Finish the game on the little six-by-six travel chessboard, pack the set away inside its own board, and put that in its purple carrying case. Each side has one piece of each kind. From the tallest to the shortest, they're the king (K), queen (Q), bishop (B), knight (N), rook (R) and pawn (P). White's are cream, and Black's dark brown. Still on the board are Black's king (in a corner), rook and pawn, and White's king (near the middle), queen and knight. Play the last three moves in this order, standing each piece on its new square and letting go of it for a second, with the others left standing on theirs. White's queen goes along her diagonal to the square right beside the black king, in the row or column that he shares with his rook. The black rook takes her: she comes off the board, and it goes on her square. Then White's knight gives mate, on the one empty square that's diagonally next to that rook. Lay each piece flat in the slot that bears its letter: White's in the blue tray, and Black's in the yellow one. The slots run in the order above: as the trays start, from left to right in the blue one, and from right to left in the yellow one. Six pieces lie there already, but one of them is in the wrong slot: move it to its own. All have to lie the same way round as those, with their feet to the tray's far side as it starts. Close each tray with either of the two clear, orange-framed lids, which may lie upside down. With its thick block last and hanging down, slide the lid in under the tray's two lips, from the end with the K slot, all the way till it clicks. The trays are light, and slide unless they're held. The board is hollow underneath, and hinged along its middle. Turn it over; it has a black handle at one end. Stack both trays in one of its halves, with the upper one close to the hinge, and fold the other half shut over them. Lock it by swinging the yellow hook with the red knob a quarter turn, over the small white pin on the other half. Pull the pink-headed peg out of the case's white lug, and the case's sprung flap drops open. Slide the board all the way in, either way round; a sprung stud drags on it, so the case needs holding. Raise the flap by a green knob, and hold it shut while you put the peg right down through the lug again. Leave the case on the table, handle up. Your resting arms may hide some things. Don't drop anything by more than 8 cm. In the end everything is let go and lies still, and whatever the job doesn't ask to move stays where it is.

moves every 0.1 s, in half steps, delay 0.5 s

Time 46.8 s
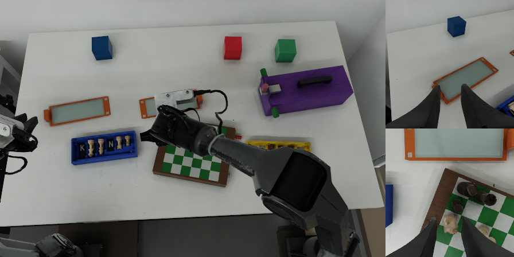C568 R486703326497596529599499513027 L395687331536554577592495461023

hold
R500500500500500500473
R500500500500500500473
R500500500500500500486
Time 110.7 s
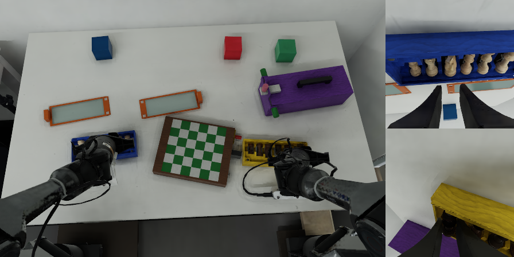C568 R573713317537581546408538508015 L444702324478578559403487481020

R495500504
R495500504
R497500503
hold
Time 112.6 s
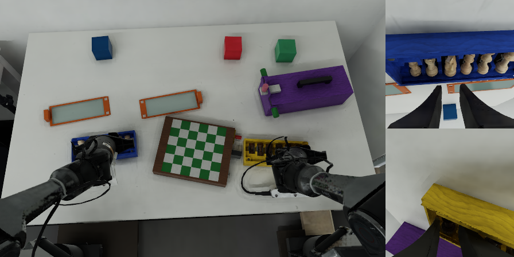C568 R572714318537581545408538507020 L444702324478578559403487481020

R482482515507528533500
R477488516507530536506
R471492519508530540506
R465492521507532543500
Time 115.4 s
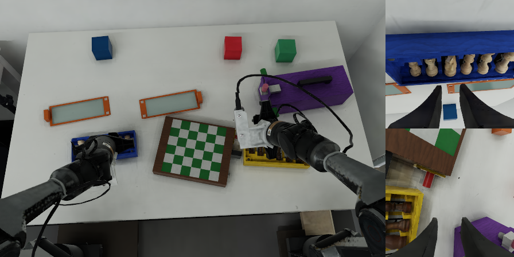C568 R540706335480585549493449586025 L444702324478578559403487481020

R478462539523518528500
R469462544517526536500
R457460549513532544500
R447456555515536550500
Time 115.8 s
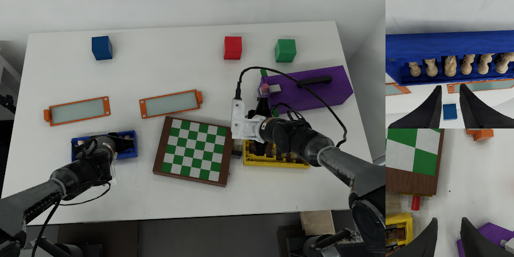C568 R535706337476584550509451587025 L444702324478578559403487481020

R441450560519538554500
R439446561522540555500
R440444563522542555500
R442442564522544555500
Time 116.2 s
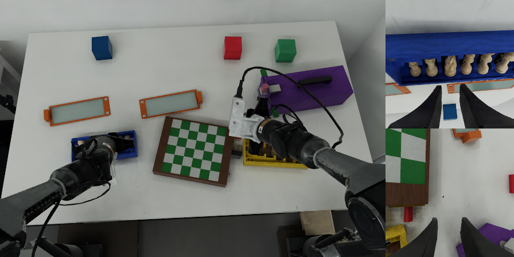C568 R534707339476580555521449583025 L444702324478578559403487481020

R446440566524546553500
R447436568524546553500
R450434568525548552500
R451432567525548552500
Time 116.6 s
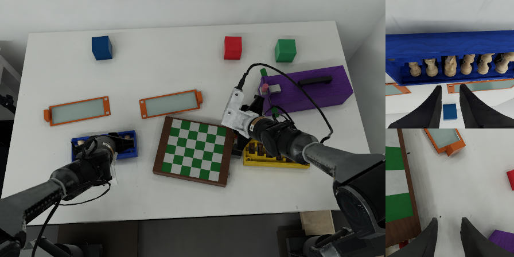C568 R527708343472576559545456578025 L444702324478578559403487481020

R454432567527548551500
R458430566527550551500
R461428566528550549500
R466426565530548548500
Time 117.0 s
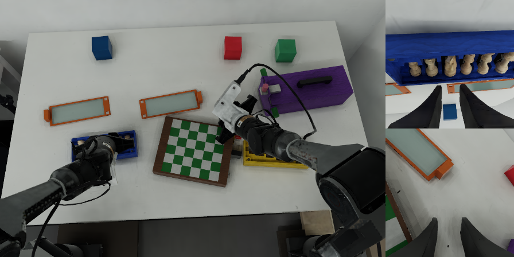C568 R520708347471571564565466568025 L444702324478578559403487481020

R470426561529544544500
R478424555529538538500
R486428548528532531500
R493430545529526525500
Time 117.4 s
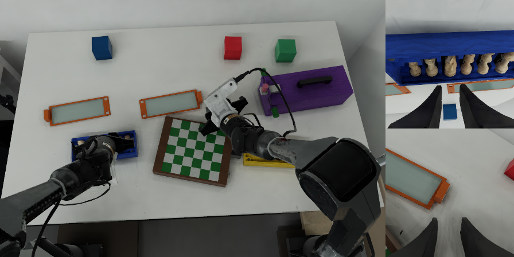C568 R511709353473565571585482549025 L444702324478578559403487481020

R495432544528524521500
R496430542528522521500
R495430541528522521500
R496428539529520520500
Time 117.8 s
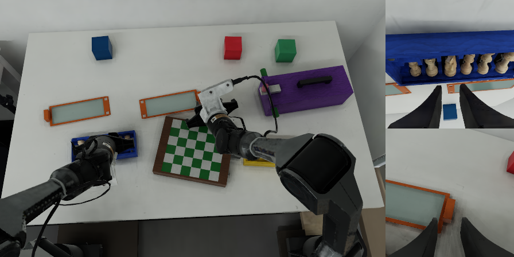C568 R506710356476560576594495533025 L444702324478578559403487481020

R499426537528518518500
R501426533527514514500
R502424530526512512500
R502424530527510511500
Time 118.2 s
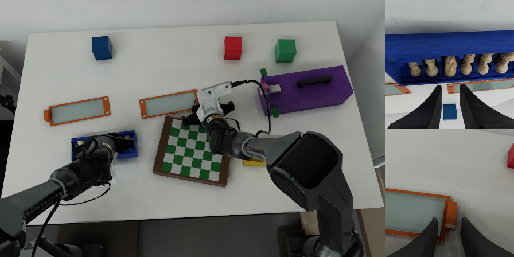C568 R504712358479559578597500526025 L444702324478578559403487481020

R502422530527510511500
R502422530526510509500
R502428527523508509500
R505438525521508506500
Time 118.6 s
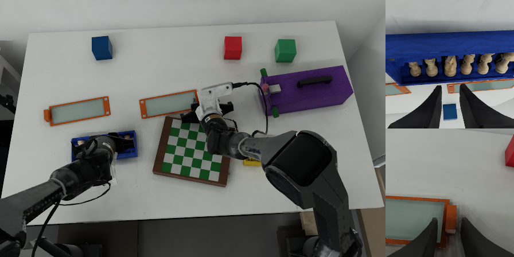C568 R504713360481557580598503521025 L444702324478578559403487481020

R505456519517506504500
R506474511510504502500
R504488505
R501496502
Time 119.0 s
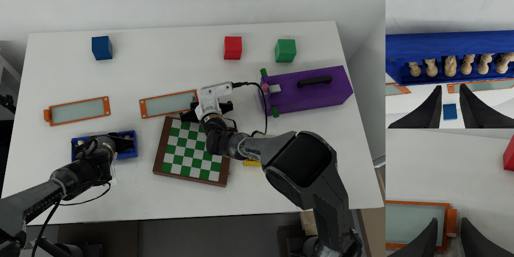C568 R504710361481554582598504520025 L444702324478578559403487481020

hold
hold
hold
R504518502499502498500
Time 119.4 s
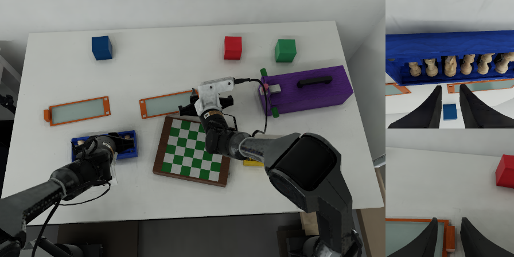C568 R504704363482548586598505518025 L444702324478578559403487481020

R504530502497504497500
R505538503496504495500
R501540502495502494500
R500534500493502495500
R500530500496500495500
R499528498496500495500
R499530498496498495500
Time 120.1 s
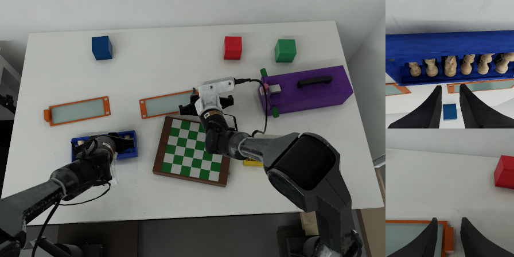C568 R504705364483547587598504517025 L444702324478578559403487481020

R497528500496498495500
R497524500
R497518500
R499512498
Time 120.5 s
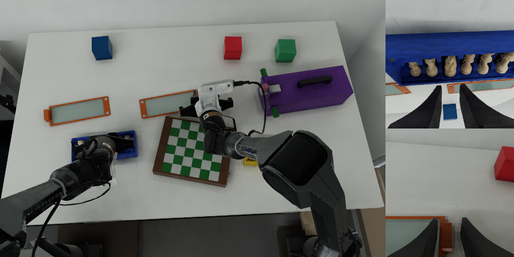C568 R505709364485549586599503515025 L444702324478578559403487481020

R499510498
R497508500
R497508500
R499504498
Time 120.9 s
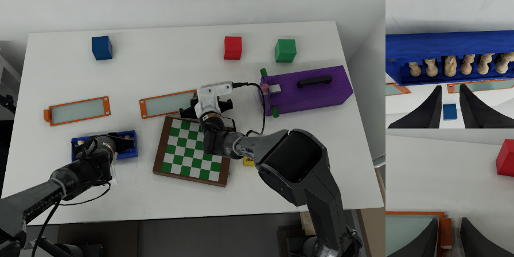C568 R505712364486550585599502515025 L444702324478578559403487481020

hold
hold
hold
hold
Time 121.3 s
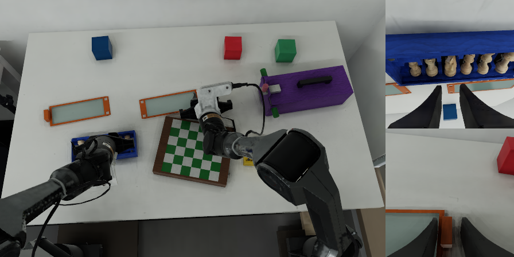C568 R505713364486551585599502516025 L444702324478578559403487481020

R499502498499500498475 L506492501504492486540
R499502498499500498475 L513482500508484472540
R500502500499500498488 L517472499512476461540
R502502499499500498490 L520466499513474456530
R502502499499500498490 L522466498511472454517
R502502499499500498490 L524466498510472453506
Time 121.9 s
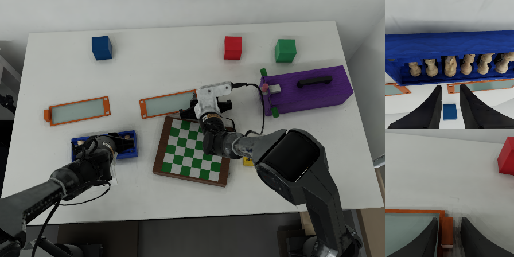C568 R505713364486551585599502516025 L444702324478578559403487481020

R502486499 L524466498510474450500
R502468499 L526466499510474450500
R501450492495500507490 L528464500510476450500
R500434487490502516490 L531462500509476448500
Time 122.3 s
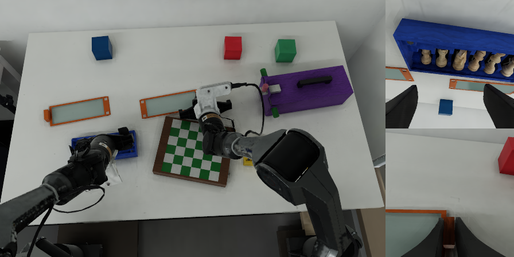C568 R504713364485551585599501516011 L446698324484578561404503472076

R501432479483502530490 L533462502509476445500
R504442471475504536490 L534460500509476445500
R507452465471504540490 L535458502508478444500
R506456461468504542490 L537456503508478444500
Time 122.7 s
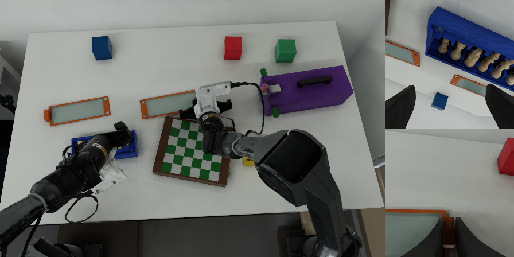C568 R504712363486552584599500516011 L448693323493577563414528457082

R505456459469504544490 L539456504508478441500
R502456459469504544490 L539452504508480441500
R501458457469506541490 L541450505508480444500
R500458456472504539490 L541448505506480445500
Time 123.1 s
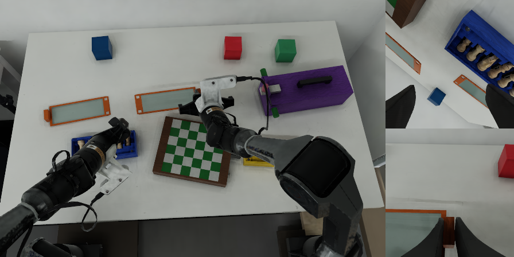C568 R503702360479557580598514516011 L450688323502575566429548448082

R501470463477506529490 L536452506504482452500
R500480472482508523490 L533456509505486459500
R499490477481500518490 L535458510511496460500
R499492477477494522490 L534456513517502457500
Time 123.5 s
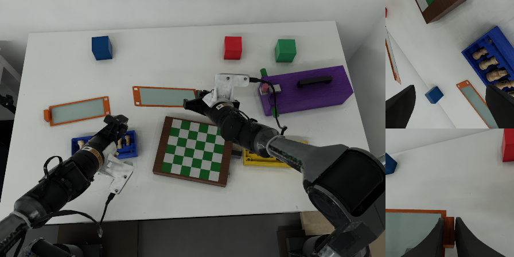C568 R504695355469562572593535510011 L452685322510573567447561441082

R498492476477492522490 L534456513515502459500
R495488475481494524490 L530456511511500463500
R492474468477496532490 L535448507505496456500
R491464458472496541490 L539444506503494448500
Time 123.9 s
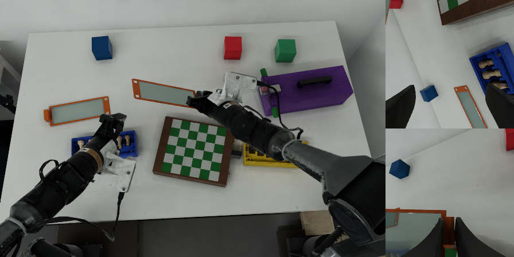C568 R503688349461563567586551502011 L454682322515572568468569435082

R488458448466494547490 L545440504503492441500
R483456442463490549490 L548438502500492438500
R479454437460490552490 L547438500499492436500
R480454436460488552490 L545436501500492435500
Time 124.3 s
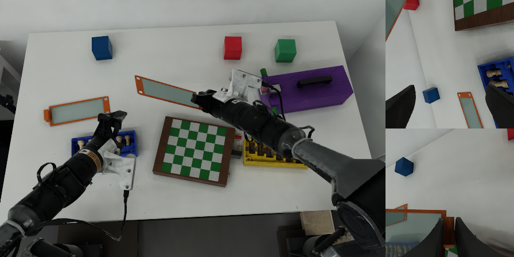C568 R504686347455565562581558498011 L456679322522567571480575436082

R479452434460486552490 L545434501500494435500
R479450434458486553490 L544434500499492433500
R478446433457486554490 L544434500496494433500
R476442431458484556490 L544432500496494433500
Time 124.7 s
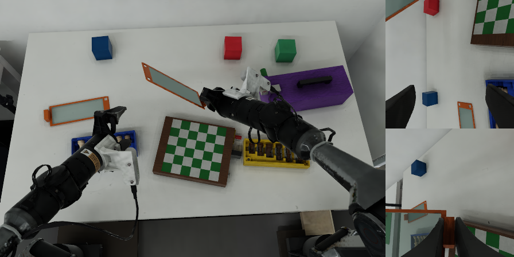C568 R505679343444561556568572490011 L458675323531561573503576435082

R476440431456482557490 L546428498496496430500
R475438432456482557490 L546424498496498430500
R475450445466484547490 L547422497496500430500
R477462460475486536490 L546420496496500430500
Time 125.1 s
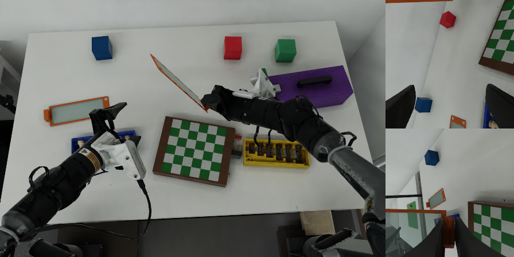C568 R505673337432557547555581481011 L462670323540554574524572434082

R477472470482488528490 L544418497498502429500
R478474474484490524490 L544416497498502429500
R478476474484490524490 L544414497496504430500
R478476474484490524490 L544418497494504430500
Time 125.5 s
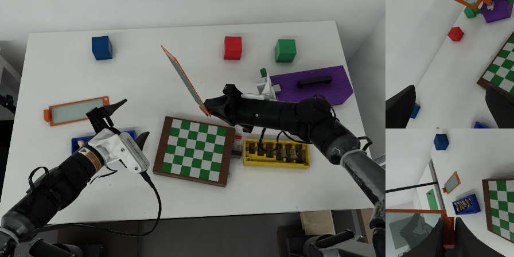C568 R504666329419548535538587469011 L465666323549546574549556433082

R480478475487490522490 L543416498494506430500
R483484480490492516490 L541412499495506429500
R487490482493492511490 L541410499495508429500
R491496486495494507490 L541408499495508429500
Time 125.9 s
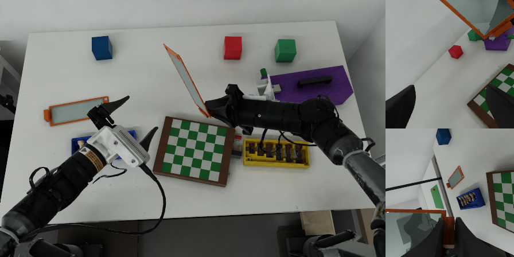C568 R504664328417545533534588466011 L469661323558536573564536432082

R495498491497494503490 L538406499495510429500
R496500495 L536404499496510430500
L533406499496510433500
L529410497498510439500
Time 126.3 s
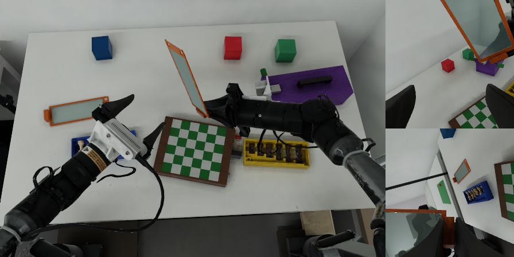C568 R502662326414540530528588463011 L474656322566526571571511430082

L524416498502508446500
L516424497507508458500
L513426497506506461500
L513426497506506461500
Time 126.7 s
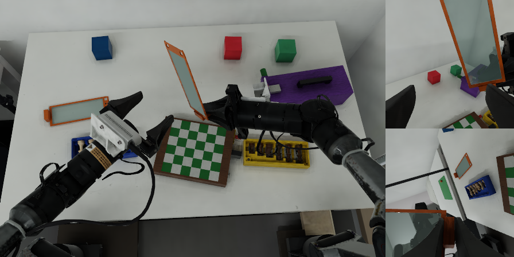C568 R501661325412539527527588461011 L479651322572514568570485430082

L516424497508508460500
L515424496508508457500
L515424496508508460500
L509428495510506465500
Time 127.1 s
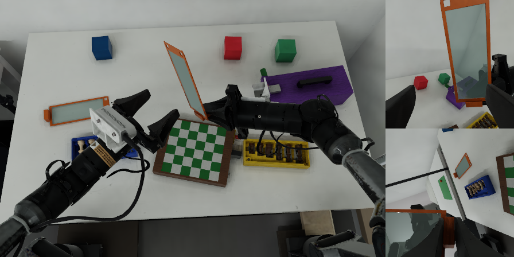C568 R501662325412539527527588461011 L482648322574506567565469430082

L505432496513504471500
L503436495515502474500
L503438495515502477500
L502438496516502479500
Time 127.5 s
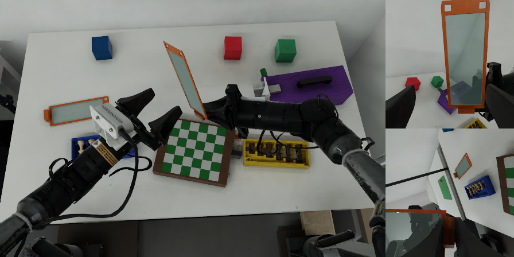C568 R501661325412539527528588462011 L484646322576501565560459431082

L502440496516502479500
L502444496516504482500
L501456494514504486500
L501472494511502491500
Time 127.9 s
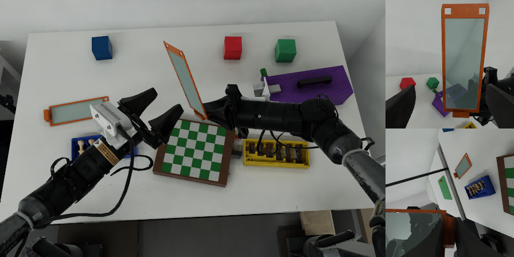C568 R501661325412539527528588462011 L485645322576500565558455432082

L502486496506502495500
L499496498
L500500500
hold
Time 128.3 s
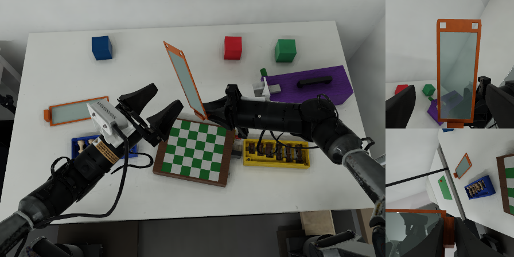C568 R501661325412539527528588462011 L485640323576492564555454430082

hold
hold
hold
hold
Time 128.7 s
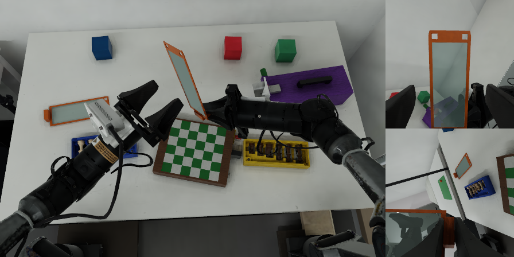C568 R501661325412539527528588462011 L485637322576487563552455428082

L512504511498500501500
L528506521498502504500
L524502519
L524498519
L523498518
L524498519
L516496513
L513494510
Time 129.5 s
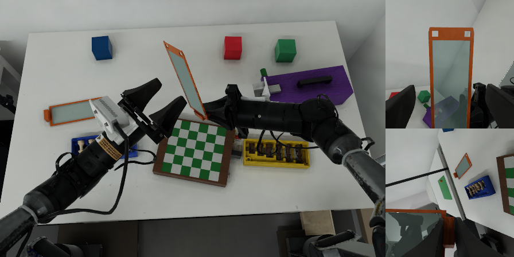C568 R501661325412539527528588462011 L487638324577488563552455428082

L512494508
L513494510
L513494510
L513492510
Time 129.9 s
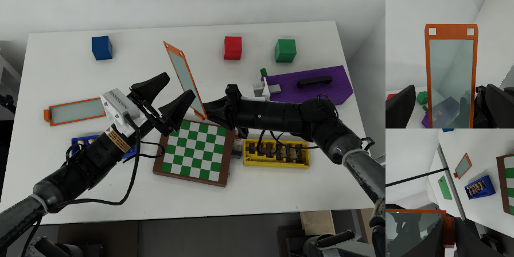C568 R501661325412539527528588462011 L491638327577489562552456427082

L512492508
L507492505
L503494500
L500494497
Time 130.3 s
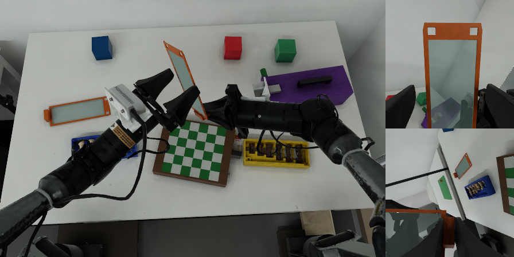C568 R501661325412539527528588462011 L493638329577489563552455427082

L500492497
L500492497
L500492497
L500492497
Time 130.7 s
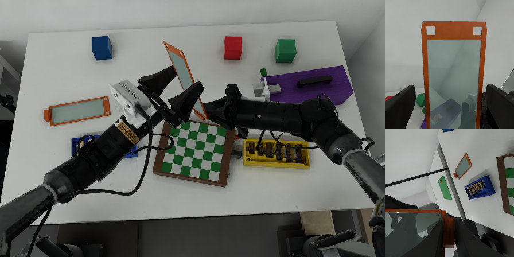C568 R501661325412539527528588462011 L495638331577489563553455428082

L500492497
L499492496
L499492496
L499494496
L500496497
hold
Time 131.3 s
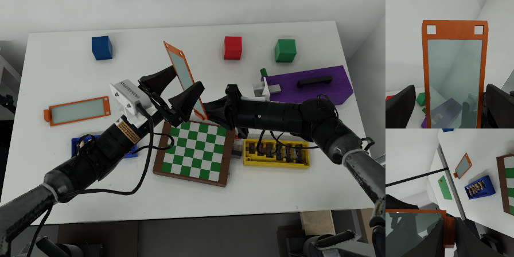C568 R501661325412539527528588462011 L495638331577490563553455428082

hold
hold
hold
L498500501500500500460
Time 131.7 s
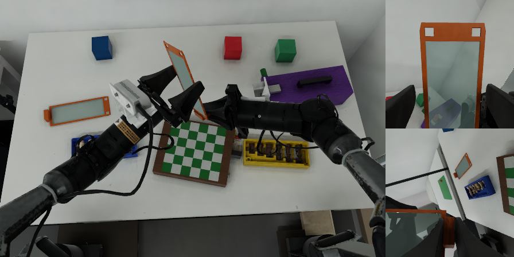C568 R501661325412539527528588462011 L495638331577489563553455428082

L498500501500500500460
L498500501500500500460
L500500500500500500460
L500500500500500500460
L500500500500500500460
hold
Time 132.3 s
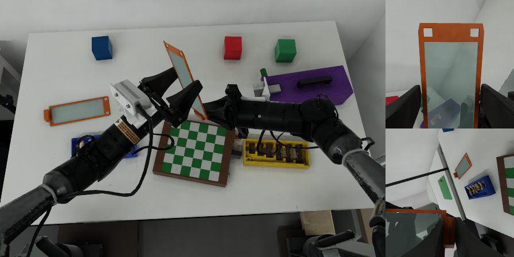C568 R501661325412539527528588462011 L495637331577489563552455427069

hold
hold
hold
R500500500500500500517
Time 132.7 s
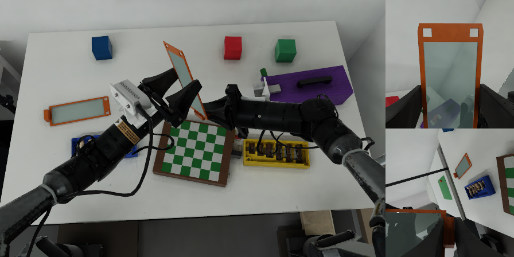C568 R501661325412539527528588462011 L495637330577489563552456427064

R500500500500500500517
R502500499500500500513
hold
hold
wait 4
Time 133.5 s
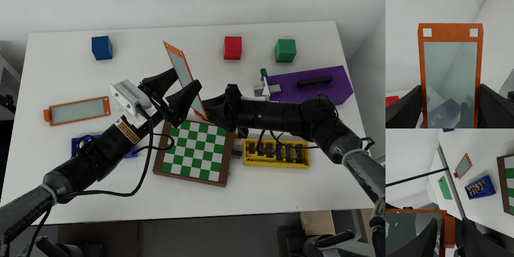C568 R501661325412539527528588462027 L495637330577489563553455427064

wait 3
R528490493
R555480485
R548482486
R525496487503494495500 L479514494504494515490
R505506491508486491500 L460528489509486529490
R483518496516478484500 L446540485510480541490
R464526501524472482500 L439550486510480546490
R453534506527470480540 L434552487508480548490
R445538506529468481540 L434554487507480549490
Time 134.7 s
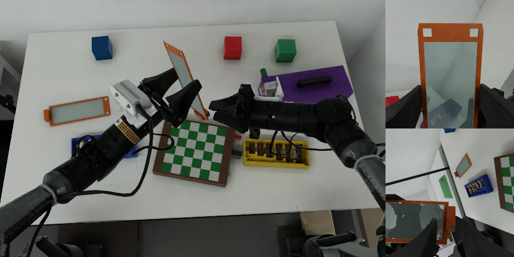C568 R507658323412538527527589463027 L495637330577489563553455427064

R446540511530470480540 L436554486507482549490
R446540514533470480523 L436556486505482550490
R446538514534470482511 L434558487504484551490
R446536514536470483500 L433562485504484551490
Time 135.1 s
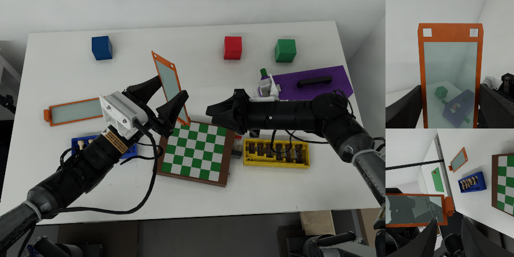C568 R504660321412543518538589475034 L486641327573500569566472430064

R446536511537472485500 L432564487501486551490
R446536511538472486500 L432564487499488552490
R446534511539472488500 L430564485497488552490
R446532514539472488500 L433566483496490555490
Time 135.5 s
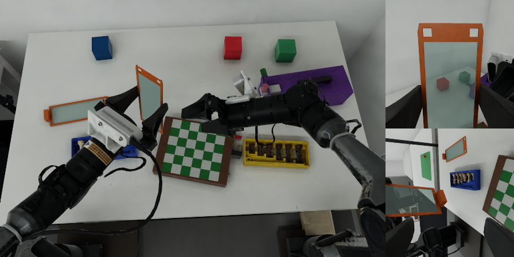C568 R496666320413549509548587495081 L477646324565512575576492435064

R446530514541472490500 L432570481493492558490
R446530514541472490500 L431572482491492557490
R445528515542472491500 L443562488492496546490
R446528516543472493500 L458552491495498538490
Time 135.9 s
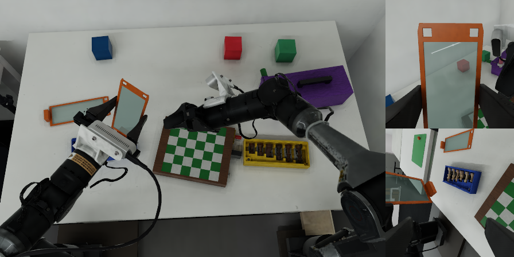C568 R486673319416555500553581523083 L464653321552527581580517443064

R446526516545472494500 L469542494486498527490
R446524516545472494500 L472540495475496520490
R444522518546472496500 L472540495478496521490
R444520518547472497500 L473538496487500522490
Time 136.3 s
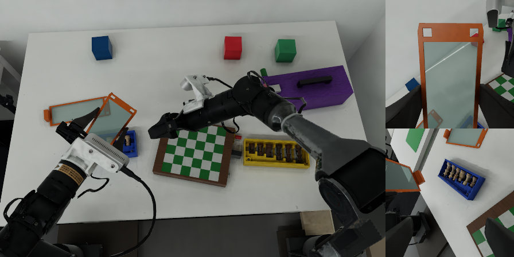C568 R477679319420560494551572547083 L453660317538539584576539447064

R443518519548474499500 L458546491489502530490
R443516519548474499500 L440558487485498538490
R441514520550474500500 L427572481476498546490
R441512520548474502500 L424578477469498547490
